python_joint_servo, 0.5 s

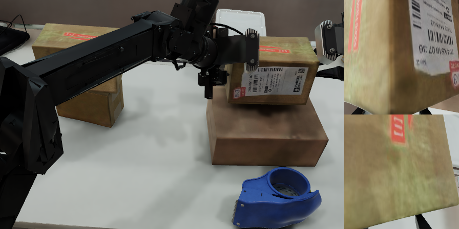R joints -10 127 128 -67 -41 -106, 517 -283 196, 42 58 -69, 84 4 55, 45. L joints -37 132 129 -32 5 64, 509 -89 190, 58 -55 -60, -73 -2 -69, 45. Camera -117 10 623, 73 1 -69, 5 -100 3
right.servo_j([-0.173, 2.208, 2.240, -1.163, -0.722, -1.844])
right.gripper.move(0.045)
left.servo_j([-0.641, 2.307, 2.247, -0.555, 0.081, 1.119])
left.gripper.move(0.045)

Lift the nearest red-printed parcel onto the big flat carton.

right.servo_j([-0.166, 2.230, 2.271, -1.201, -0.788, -1.855])
left.servo_j([-0.659, 2.317, 2.268, -0.538, 0.099, 1.120])
